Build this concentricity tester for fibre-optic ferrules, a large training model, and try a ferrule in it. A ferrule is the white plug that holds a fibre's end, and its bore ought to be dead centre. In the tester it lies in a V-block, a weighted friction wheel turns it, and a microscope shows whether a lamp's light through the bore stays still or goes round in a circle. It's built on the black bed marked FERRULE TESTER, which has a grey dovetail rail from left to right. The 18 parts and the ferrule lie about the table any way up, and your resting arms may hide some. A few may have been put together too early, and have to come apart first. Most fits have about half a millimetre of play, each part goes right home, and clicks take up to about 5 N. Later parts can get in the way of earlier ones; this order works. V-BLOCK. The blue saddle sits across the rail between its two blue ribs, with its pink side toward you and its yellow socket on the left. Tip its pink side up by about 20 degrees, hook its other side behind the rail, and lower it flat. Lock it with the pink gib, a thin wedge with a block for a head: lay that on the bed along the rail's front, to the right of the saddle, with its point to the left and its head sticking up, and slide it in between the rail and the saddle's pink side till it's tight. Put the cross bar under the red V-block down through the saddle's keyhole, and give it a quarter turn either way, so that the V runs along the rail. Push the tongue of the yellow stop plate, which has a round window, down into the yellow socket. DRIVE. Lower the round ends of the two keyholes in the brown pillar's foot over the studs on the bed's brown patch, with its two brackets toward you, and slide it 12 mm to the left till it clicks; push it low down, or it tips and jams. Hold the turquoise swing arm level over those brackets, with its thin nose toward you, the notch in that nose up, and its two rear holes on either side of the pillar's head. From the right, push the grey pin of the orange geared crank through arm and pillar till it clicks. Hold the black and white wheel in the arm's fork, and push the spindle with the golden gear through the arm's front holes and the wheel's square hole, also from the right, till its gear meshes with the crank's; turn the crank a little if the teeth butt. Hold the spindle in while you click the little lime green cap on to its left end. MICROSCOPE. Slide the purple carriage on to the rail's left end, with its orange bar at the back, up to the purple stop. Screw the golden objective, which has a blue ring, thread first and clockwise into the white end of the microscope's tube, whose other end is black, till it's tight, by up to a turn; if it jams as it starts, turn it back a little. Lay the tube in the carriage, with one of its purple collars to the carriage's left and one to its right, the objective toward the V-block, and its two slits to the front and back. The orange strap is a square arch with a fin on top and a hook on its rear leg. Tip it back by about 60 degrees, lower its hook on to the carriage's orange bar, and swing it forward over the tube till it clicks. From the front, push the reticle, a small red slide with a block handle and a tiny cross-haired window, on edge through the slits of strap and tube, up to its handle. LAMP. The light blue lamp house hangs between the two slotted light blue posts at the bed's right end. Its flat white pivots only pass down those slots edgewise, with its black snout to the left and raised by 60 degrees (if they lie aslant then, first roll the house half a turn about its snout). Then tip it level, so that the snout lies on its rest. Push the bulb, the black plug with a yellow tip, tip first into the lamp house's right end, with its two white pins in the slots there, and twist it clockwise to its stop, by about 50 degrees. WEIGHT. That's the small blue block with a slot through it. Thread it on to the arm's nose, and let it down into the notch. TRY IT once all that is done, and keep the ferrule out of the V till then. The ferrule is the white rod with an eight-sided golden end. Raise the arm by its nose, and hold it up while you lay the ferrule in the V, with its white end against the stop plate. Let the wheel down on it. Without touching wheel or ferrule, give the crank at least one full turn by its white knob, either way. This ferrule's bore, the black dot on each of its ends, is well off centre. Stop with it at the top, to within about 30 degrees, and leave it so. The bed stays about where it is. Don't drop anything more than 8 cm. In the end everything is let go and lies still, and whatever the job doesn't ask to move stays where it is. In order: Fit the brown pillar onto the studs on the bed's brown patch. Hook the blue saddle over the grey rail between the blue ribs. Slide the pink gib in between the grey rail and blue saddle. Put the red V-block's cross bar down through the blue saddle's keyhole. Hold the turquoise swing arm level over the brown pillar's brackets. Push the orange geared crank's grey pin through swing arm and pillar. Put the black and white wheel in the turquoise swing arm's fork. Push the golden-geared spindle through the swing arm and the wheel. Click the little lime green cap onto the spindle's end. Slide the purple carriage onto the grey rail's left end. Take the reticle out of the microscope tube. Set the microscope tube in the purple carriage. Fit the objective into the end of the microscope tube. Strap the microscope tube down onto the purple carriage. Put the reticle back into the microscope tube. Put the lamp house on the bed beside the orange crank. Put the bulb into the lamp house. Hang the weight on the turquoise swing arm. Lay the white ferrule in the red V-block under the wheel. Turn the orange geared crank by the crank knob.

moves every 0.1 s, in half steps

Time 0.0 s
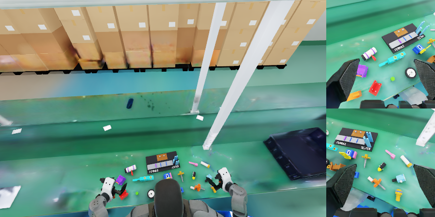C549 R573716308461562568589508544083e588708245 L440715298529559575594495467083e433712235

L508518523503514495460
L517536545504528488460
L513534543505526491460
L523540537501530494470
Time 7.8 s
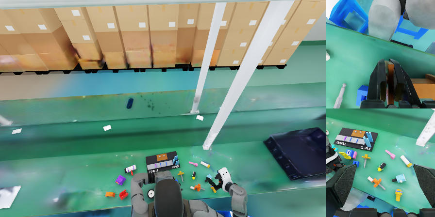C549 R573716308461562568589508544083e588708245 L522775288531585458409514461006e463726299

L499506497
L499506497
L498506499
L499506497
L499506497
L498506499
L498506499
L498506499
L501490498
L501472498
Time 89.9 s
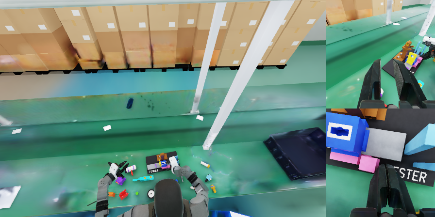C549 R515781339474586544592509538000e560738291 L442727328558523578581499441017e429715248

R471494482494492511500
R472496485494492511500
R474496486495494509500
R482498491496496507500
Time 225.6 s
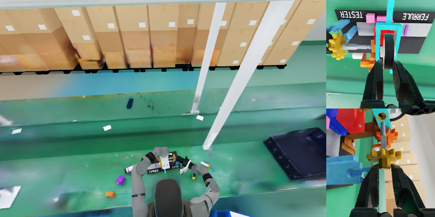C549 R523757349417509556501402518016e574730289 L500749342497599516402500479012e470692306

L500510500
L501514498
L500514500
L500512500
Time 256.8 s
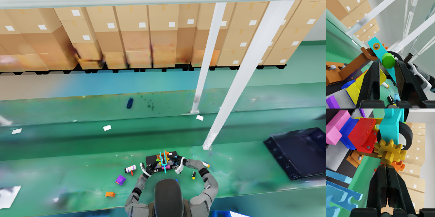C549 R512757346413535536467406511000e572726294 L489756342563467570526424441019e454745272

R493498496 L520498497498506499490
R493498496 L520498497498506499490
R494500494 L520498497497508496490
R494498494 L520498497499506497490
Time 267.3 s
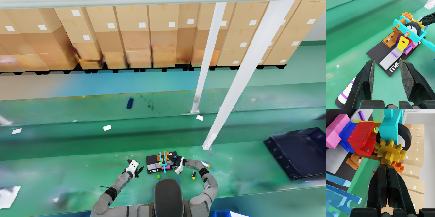C549 R511757345412534534468406510000e571726294 L464739328547556568583499444034e432687260

L493502501
L495502502
hold
hold
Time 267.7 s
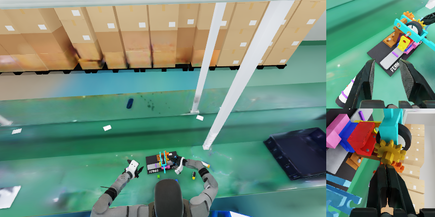C549 R511757345412534534468406510000e571726294 L464740328546556569583499445034e431688260

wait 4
L504528497505514498500
L509554496512528495500
L516574491514538496500
L518576487510538503500
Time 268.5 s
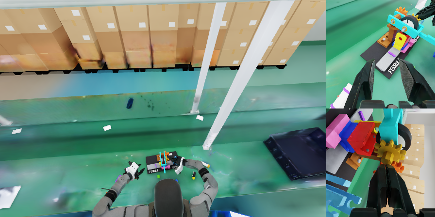C549 R511757345412534534468406510000e571726294 L466748328559548565575498434034e428702259

L516568483504532505500
L523568478500530504500
L532568474501532503500
L538566472501532503500
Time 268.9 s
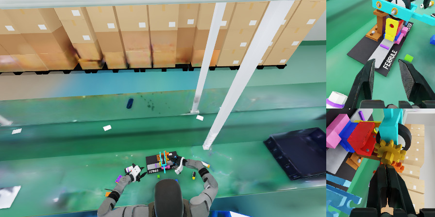C549 R511757345412534534468406510000e571726294 L470760325568548555563499422034e429716260

L542568468501534503500
L544560469499532502500
L545554472499530502500
L533538477499522502500
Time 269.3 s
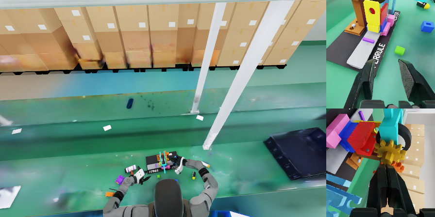C549 R511757345412534534468406510000e571726294 L477771321576549543550499413034e432725263

L531530480502520501500e516532504
L529522484502518501500e515528506
L528516490503518499500
L520512493502514501500
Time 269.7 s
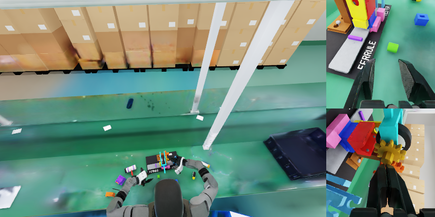C549 R511757345412534534468406510000e571726294 L481775319579549536542499409034e435729264

L520508493503512499500
L519508490501512498500
L518504492501512498500
L520504493501510498500
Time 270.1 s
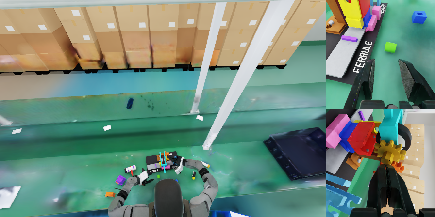C549 R511757345412534534468406510000e571726294 L483777318581549533538499408034e436731265

L518504492501510498500
L520504493501510498500
L514500494503508499500
L512498495503506499500
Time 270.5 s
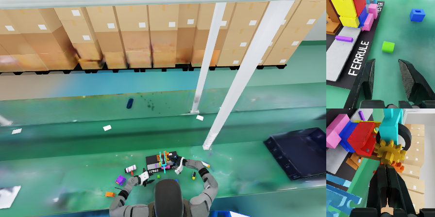C549 R511757345412534534468406510000e571726294 L484779318581550531536499407034e437732266

L511496497
L511496497
L512494495
L511494497
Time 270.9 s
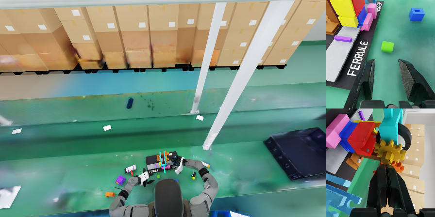C549 R511757345412534534468406510000e571726294 L484779317582549530535499406034e437732266

L509494496
L505496498
L503496499
hold
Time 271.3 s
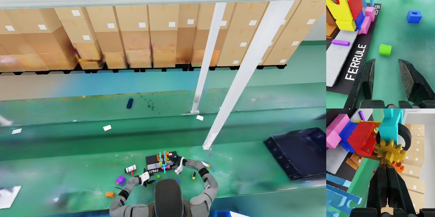C549 R511757345412534534468406510000e571726294 L485778317582549529534499406034e437732266

hold
hold
L504504505500512500500
L512508507500524500500
L516514509500532500500
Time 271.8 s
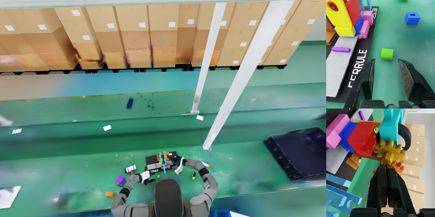C549 R511757345412534534468406510000e571726294 L487778319585548522525501403034e439733269

L514520503497536501500
L515522501496524503500
L514522499496510503500
L514520496
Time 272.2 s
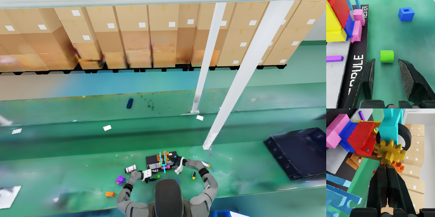C549 R511757345412534534468406510000e571726294 L490781319587549510512500401034e443736276

L512510499
L511508501
L510506503
L514508503
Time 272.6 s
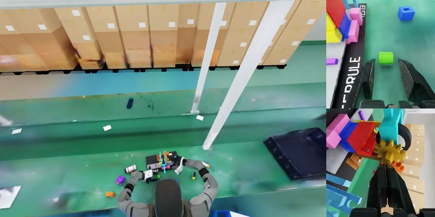C549 R511757345412534534468406510000e571726294 L492782319587549510512500401034e445737276

L514508503
L514508503
L510508503
L508506502500500500466
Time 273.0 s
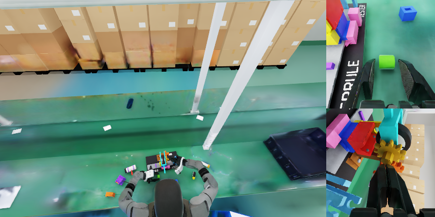C549 R511757345412534534468406510000e571726294 L493783319587549510512500401028e446737277

L504504500500500500466
L504500500500500500480
L504500502500500500481
L504500500500500500481
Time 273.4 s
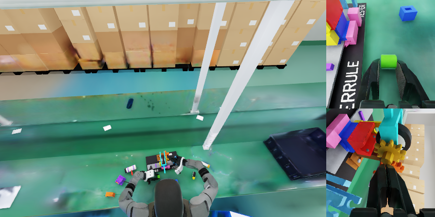C549 R511757345412534534468406510000e571726294 L494783319587549510511500401021e446737277

L502502501
hold
hold
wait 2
L500486500
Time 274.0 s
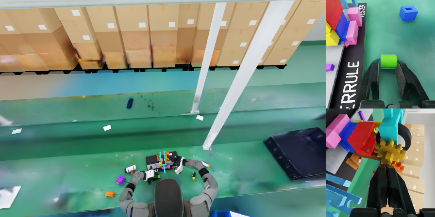C549 R511757345412534534468406510000e571726294 L494783320587549510512500401021e446737277

L500474500
L498458499500496500490
L498452499497490496490
L490460497498474492490
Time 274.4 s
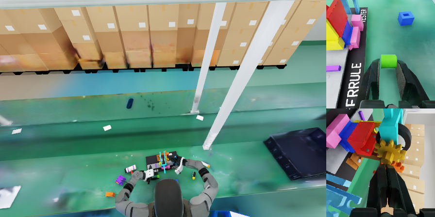C549 R511757345412534534468406510000e571726294 L493778319586550513515500401021e441734274

L487470500498462487490
L478476504499454488490
L478472511502454488490
L475470512504454488490
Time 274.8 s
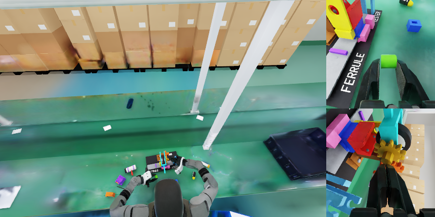C549 R511757345412534534468406510000e571726294 L489776318582546533539496408021e437732265

L475470514506454489490
L472474510505452491490
L473476508505452491490e498498444
L473482504504452493490e503500445
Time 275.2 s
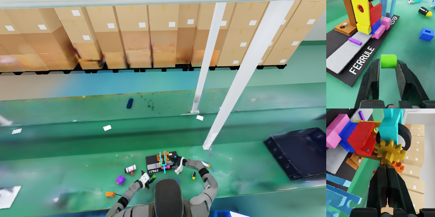C549 R511757345412534534468406510000e571726294 L485773318571542556563494423021e435731256

L471482503504452493490
L471488496502454496490
L472490489500454496490
L469494486499454497490
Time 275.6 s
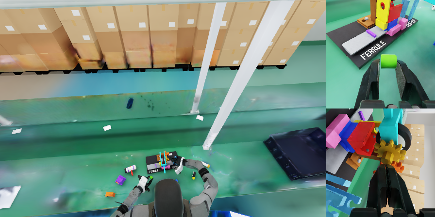C549 R511757345412534534468406510000e571726294 L479773316553542573582493444021e436730247

L469496481498454499490
L467500480497454501490
L467500478496454503490
L463504476495454504490
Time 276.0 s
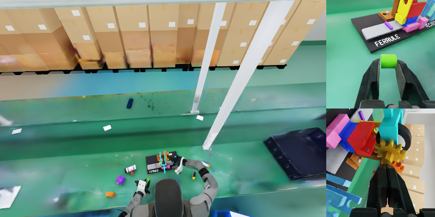C549 R511757345412534534468406510000e571726294 L473774313530545584595492470021e439730240

L462508473494456506490e530504453
L461512472496456507490e534508454
L462512473495460509490
L472508480498474508490
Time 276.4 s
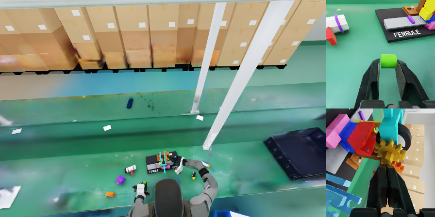C549 R511757345412534534468406510000e571726294 L466777309506548588600495495021e443731234

L482510483497480505490
L486514483497484505490
L484518483495484504490
L491514484495488504490
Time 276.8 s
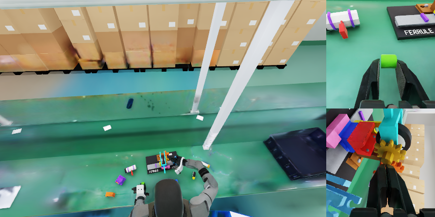C549 R511757345412534534468406510000e571726294 L463778308495549587600498506021e446733232

L496514486497494501490
L502514488
L504516488
L507514490
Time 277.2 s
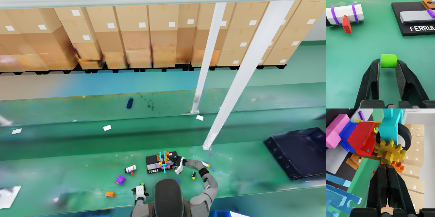C549 R511757345412534534468406510000e571726294 L462781308493549587600499509021e447734232

L507516490
L507510490
L506506492
L506502492
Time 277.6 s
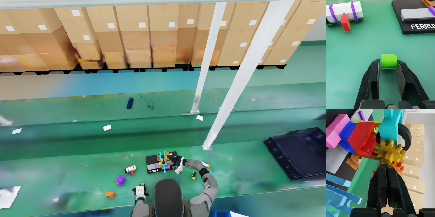C549 R511757345412534534468406510000e571726294 L462782308493549587600499509021e448734232

L506502492
L507502490
L507502490
L506500492
L505500496
hold
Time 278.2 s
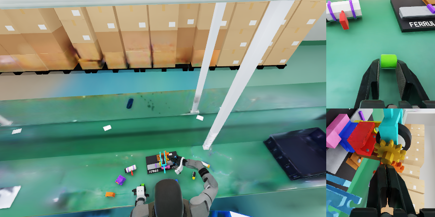C549 R511757345412534534468406510000e571726294 L463782307493550587600499508021e448734232

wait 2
L500504500
L500508500
L498512499
L498514499
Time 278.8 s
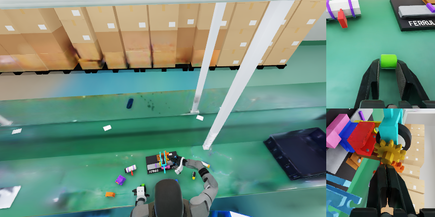C549 R511757345412534534468406510000e571726294 L463783307494549587600498508021e448735232

L497510501
L497506501
L496506498
L496506498
L496506498
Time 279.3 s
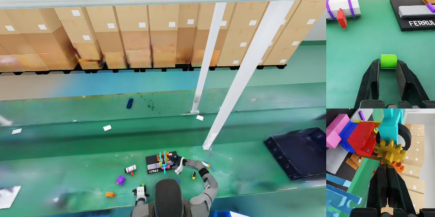C549 R511757345412534534468406510000e571726294 L463783307494549587600498508021e449735232

L496506498
L496506498
L497506496
L500500500500500500490
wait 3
L500500500500500500516
L500500500500500500516
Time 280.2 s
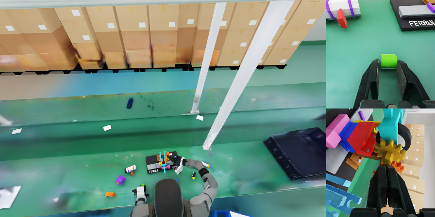C549 R511757345412534534468406510000e571726294 L463784307494549587600498508028e449735232

L500500500500500500513
L501496503
L501496503
L501496503
L501496503
L501490489
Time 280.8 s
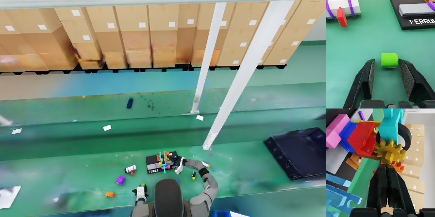C549 R511757345412534534468406510000e571726294 L463784307494549587600498508035e449735232

L503484477
L504480471
L503480477
L503482481
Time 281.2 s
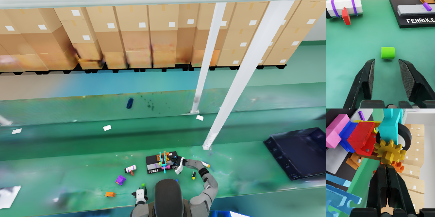C549 R511757345412534534468406510000e571726294 L463781302494549587600498508035e448732229

L504488488
L503490490
L503492490
L503492486
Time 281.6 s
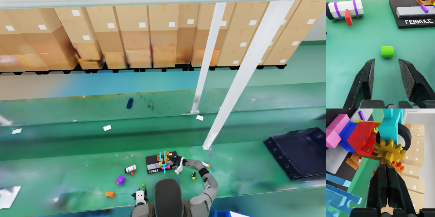C549 R511757345412534534468406510000e571726294 L464780300494549587600498508035e448730227

L502492488
L502492488
L504492488
L502496492
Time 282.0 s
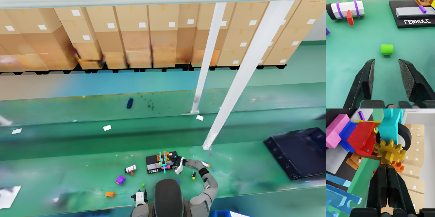C549 R511757345412534534468406510000e571726294 L464778298494548587600498508035e448728226

L503498495
hold
L502500496
L502502496
L502502496
hold
